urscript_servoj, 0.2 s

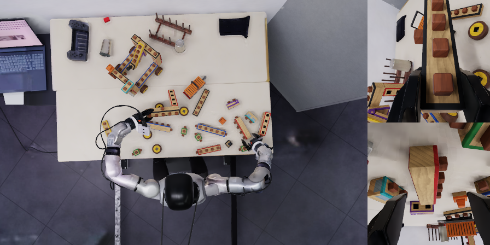R joints -36 -110 84 9 -95 9 -41, 195 -366 64, 48 25 -84, -42 91 3, 63. L joints -104 80 -106 19 -46 -40 -39, 356 117 221, 40 -78 -48, -67 11 -74, 31. Camera 240 -24 1505, 5 -1 -100, -9 -100 0
servoj([-0.6312, -1.9120, 1.4727, 0.1560, -1.6657, 0.1607, -0.7120]) # right
rq_move(62) # right
servoj([-1.8117, 1.3952, -1.8451, 0.3280, -0.7961, -0.6995, -0.6825]) # left
rq_move(159) # left

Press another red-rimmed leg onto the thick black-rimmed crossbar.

servoj([-0.6013, -1.9041, 1.5111, 0.1946, -1.6841, 0.2153, -0.7034]) # right
rq_move(255) # left
